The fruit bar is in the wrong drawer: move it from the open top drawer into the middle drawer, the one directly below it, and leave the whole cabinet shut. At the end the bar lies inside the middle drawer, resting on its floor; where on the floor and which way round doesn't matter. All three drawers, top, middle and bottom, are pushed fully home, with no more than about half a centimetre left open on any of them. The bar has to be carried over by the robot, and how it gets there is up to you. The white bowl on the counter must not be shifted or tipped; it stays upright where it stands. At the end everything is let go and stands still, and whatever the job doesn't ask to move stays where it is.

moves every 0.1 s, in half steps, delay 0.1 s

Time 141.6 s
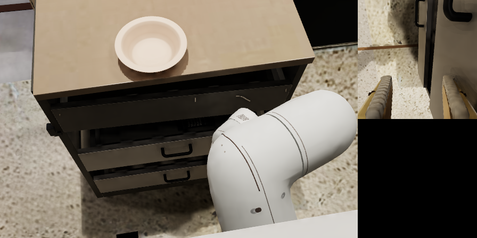C561 R534771364497598517516517403083e536621306

R498500504
R497500508
R497500510
R496498512
R496498516
R496498514
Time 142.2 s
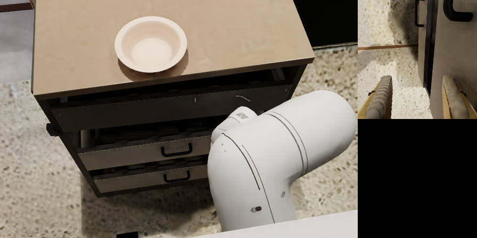C561 R534771365497599516516517403083e536622307

R496496516
R494496517
R493496519
R500500500500500500500
R500500500
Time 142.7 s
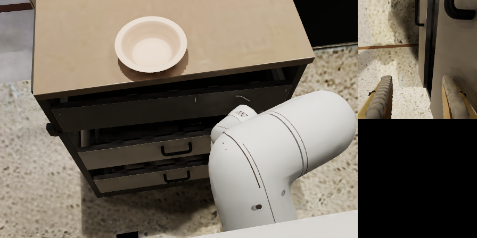C561 R535772365498599515516515402082e537623307

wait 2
R512494483
R524488467
R546480443
R556476428
R546480439
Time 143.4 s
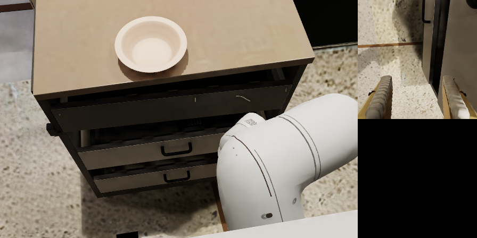C561 R540769357497599516516516403083e539619303

R533486460
R517492480
R507496493
hold
hold
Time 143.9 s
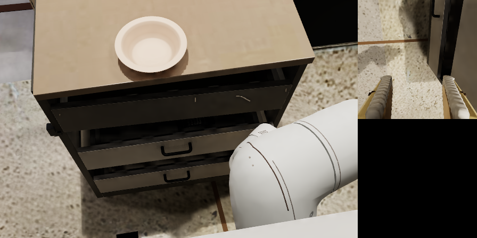C561 R546767350498599516516516402083e543614298

hold
hold
hold
hold
hold
